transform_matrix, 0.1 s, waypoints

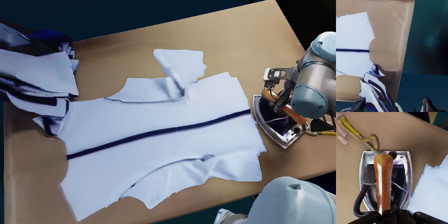R 423 -503 129, 0 -1 -100, -39 92 -1, 0. L 376 374 426, 49 1 -87, -4 100 -1, 88. Camera 155 -39 955, 38 -11 -92, -28 -96 0
right matrix: -0.921 -0.390 0.004 0.423 -0.390 0.921 -0.009 -0.503 0.000 -0.009 -1.000 0.129; gripper: 0.000
left matrix: -0.871 -0.038 0.490 0.376 -0.037 0.999 0.011 0.374 -0.490 -0.008 -0.872 0.426; gripper: 0.088

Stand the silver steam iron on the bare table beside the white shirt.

right matrix: -0.921 -0.388 -0.001 0.422 -0.388 0.921 0.000 -0.502 0.001 0.001 -1.000 0.128; gripper: 0.041
